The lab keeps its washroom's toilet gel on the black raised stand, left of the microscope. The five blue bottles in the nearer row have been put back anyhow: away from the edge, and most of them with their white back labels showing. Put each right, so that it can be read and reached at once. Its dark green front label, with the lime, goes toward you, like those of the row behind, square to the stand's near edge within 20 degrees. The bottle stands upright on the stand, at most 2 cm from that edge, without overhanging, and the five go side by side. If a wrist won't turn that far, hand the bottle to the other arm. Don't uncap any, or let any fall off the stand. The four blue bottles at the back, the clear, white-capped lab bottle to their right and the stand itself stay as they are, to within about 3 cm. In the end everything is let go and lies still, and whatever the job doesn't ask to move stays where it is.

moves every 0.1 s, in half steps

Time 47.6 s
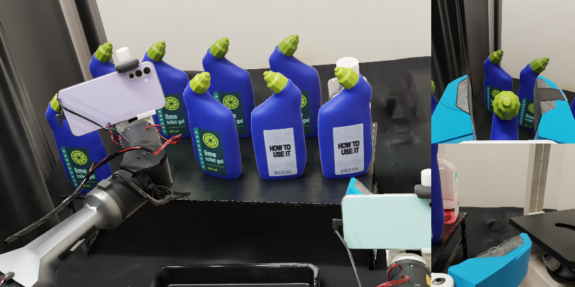C535 R550662440525501597597504475141 L435628492475501597597497525098

L507568509488500502533
L505556507490500501515
L502536504494500499500
L500514502
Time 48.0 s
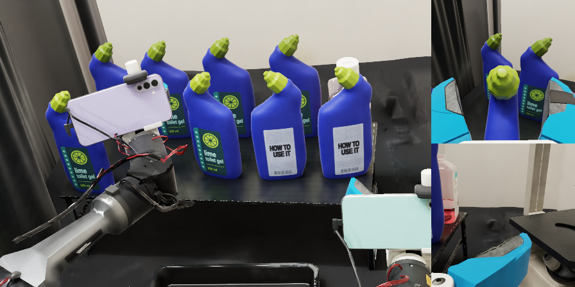C535 R550662440525501597597504475141 L435636493475506597597500525122

hold
L500494500
L508492501498516498500
L516488502494530499500
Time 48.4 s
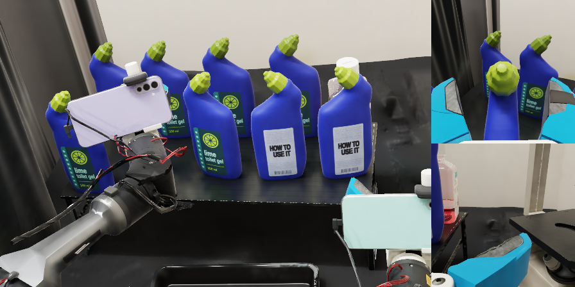C535 R550662440525501597597504475141 L436637492478507597598500522122

L528484500490550499500
L528476500492562499500
L528474494494570501500
L531478488498572502500
